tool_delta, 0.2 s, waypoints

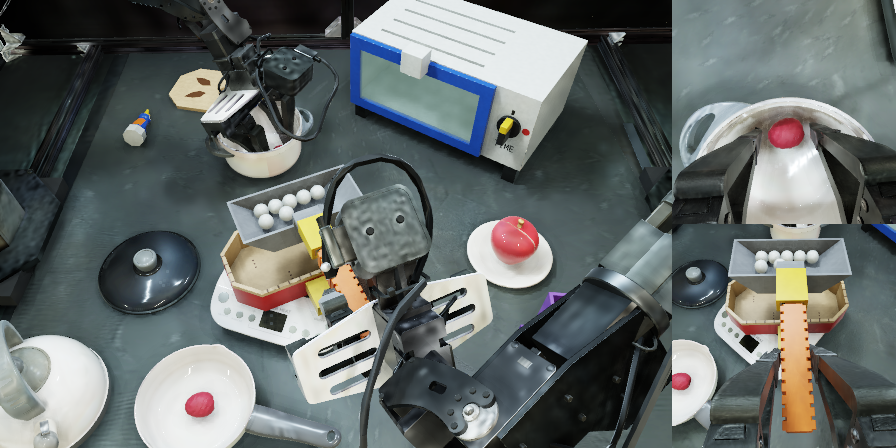R 1 415 264, -35 52 78, 91 0 41, 21. L -93 540 572, 36 91 -19, -49 1 -87, 36. Camera 559, -2 77 63, 100 2 0

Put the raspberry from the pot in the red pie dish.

R500500500500500500479 L498502501499500500476
